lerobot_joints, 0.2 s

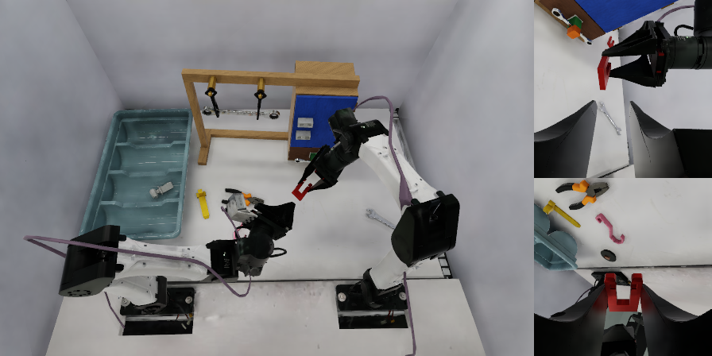R joints 17 93 84 -68 -24 56, 275 -122 201, 9 45 -89, -57 -71 -42, 34. L joints -83 80 43 23 -63 -73, 183 -54 236, 94 -33 -11, -7 -48 87, 35. Camera -167 10 942, 53 -2 -85, -2 -100 1
{"right_j1.pos": 16.6, "right_j2.pos": 92.9, "right_j3.pos": 84.3, "right_j4.pos": -67.8, "right_j5.pos": -24.4, "right_j6.pos": 55.5, "right_grip.pos": 36, "left_j1.pos": -83.2, "left_j2.pos": 80.4, "left_j3.pos": 43.0, "left_j4.pos": 23.4, "left_j5.pos": -62.5, "left_j6.pos": -73.3, "left_grip.pos": 38}

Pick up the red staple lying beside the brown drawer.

{"right_j1.pos": 18.4, "right_j2.pos": 93.4, "right_j3.pos": 88.4, "right_j4.pos": -70.2, "right_j5.pos": -26.8, "right_j6.pos": 53.8, "right_grip.pos": 0, "left_j1.pos": -83.2, "left_j2.pos": 80.4, "left_j3.pos": 43.0, "left_j4.pos": 23.4, "left_j5.pos": -62.5, "left_j6.pos": -73.3, "left_grip.pos": 38}
